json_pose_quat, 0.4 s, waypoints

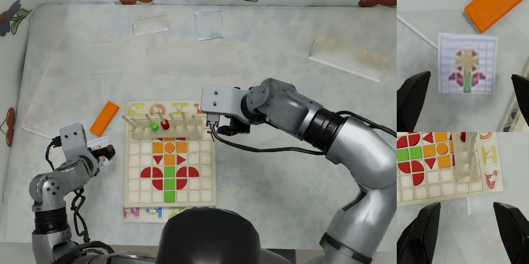R 288 16 157, -2 54 -84, 99 -8 -8, 49. L 217 324 38, 36 12 -93, 33 -94 1, 80. Camera 132 -13 876, 17 10 -98, 4 -99 -10
{"right": {"position": [0.288, 0.016, 0.157], "rotation": [0.217, -0.714, -0.641, -0.178], "gripper": 0.049}, "left": {"position": [0.217, 0.324, 0.038], "rotation": [0.028, -0.968, -0.164, -0.190], "gripper": 0.080}}

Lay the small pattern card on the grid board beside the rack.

{"right": {"position": [0.289, 0.017, 0.158], "rotation": [0.217, -0.714, -0.641, -0.180]}, "left": {"position": [0.220, 0.329, 0.008], "rotation": [0.028, -0.968, -0.164, -0.191]}}
